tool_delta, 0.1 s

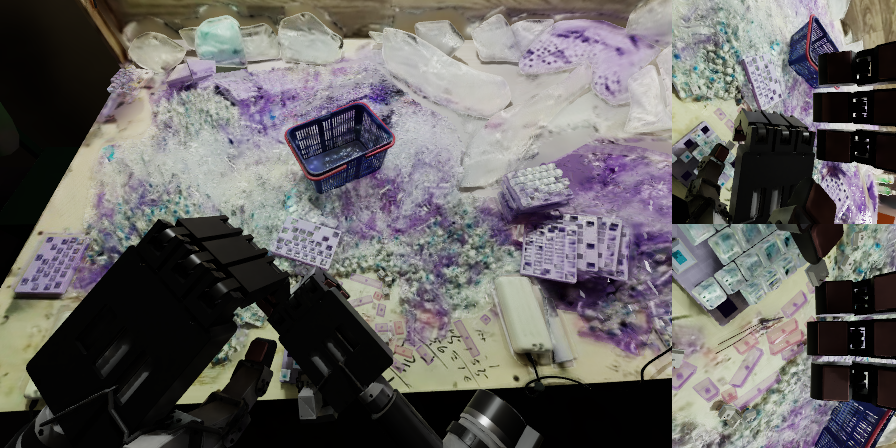R -43 557 129, -84 53 11, 7 -11 99, 21, tips -21 92 161, -35 118 147, -40 132 118, -38 150 92. L -71 342 84, 98 21 -5, -6 4 -100, 32, tips -20 -99 156, -33 -130 148, -40 -149 123, -38 -168 97. Camera 619, 1 85 53, 100 -2 0

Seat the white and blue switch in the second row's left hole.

R501499498500500500499t500500500i499500500m500500500r500500500 L500500500500500500499t500500500r500499501
